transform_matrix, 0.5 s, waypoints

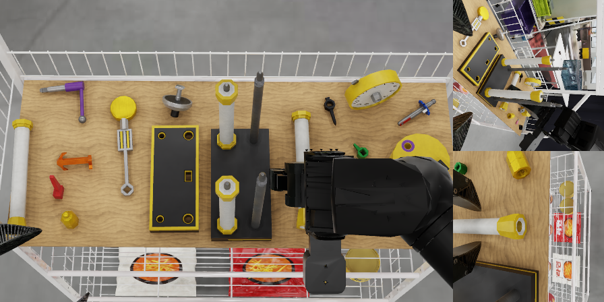R 573 -80 30, 38 1 -93, -2 100 0, 42. L 421 210 186, 60 -72 -34, -77 -64 0, 94. Camera 238 30 1025, 35 0 -94, 1 -100 0
right matrix: -0.926 -0.023 0.376 0.573 -0.020 1.000 0.010 -0.080 -0.376 0.002 -0.927 0.030; gripper: 0.042
left matrix: 0.221 -0.766 0.604 0.421 -0.263 -0.643 -0.720 0.210 0.939 0.000 -0.343 0.186; gripper: 0.094

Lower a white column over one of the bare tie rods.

right matrix: -0.923 -0.020 0.384 0.574 -0.022 1.000 0.001 -0.080 -0.383 -0.007 -0.924 0.029; gripper: 0.000
left matrix: 0.220 -0.766 0.605 0.421 -0.262 -0.643 -0.719 0.210 0.940 0.000 -0.342 0.186
